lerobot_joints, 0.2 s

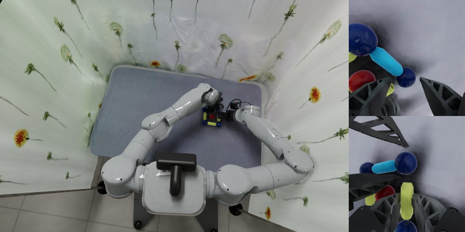R joints -27 -16 -3 -98 120 38 -9, 393 -252 21, 24 45 -86, 1 -89 -46, 19. L joints 32 -107 -27 -42 -151 -16 67, 448 -240 34, 6 -41 -91, 84 -47 27, 45. Camera -5 8 1216, 31 1 -95, 7 -100 1
{"right_j1.pos": -26.6, "right_j2.pos": -15.5, "right_j3.pos": -3.2, "right_j4.pos": -98.4, "right_j5.pos": 119.7, "right_j6.pos": 38.2, "right_j7.pos": -9.2, "right_grip.pos": 24, "left_j1.pos": 32.4, "left_j2.pos": -106.7, "left_j3.pos": -27.3, "left_j4.pos": -41.7, "left_j5.pos": -150.6, "left_j6.pos": -15.9, "left_j7.pos": 66.9, "left_grip.pos": 57}

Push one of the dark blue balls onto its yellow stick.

{"right_j1.pos": -26.6, "right_j2.pos": -15.5, "right_j3.pos": -3.2, "right_j4.pos": -98.4, "right_j5.pos": 119.7, "right_j6.pos": 38.2, "right_j7.pos": -9.2, "right_grip.pos": 7, "left_j1.pos": 31.8, "left_j2.pos": -107.2, "left_j3.pos": -25.5, "left_j4.pos": -39.9, "left_j5.pos": -151.8, "left_j6.pos": -15.3, "left_j7.pos": 65.7, "left_grip.pos": 57}
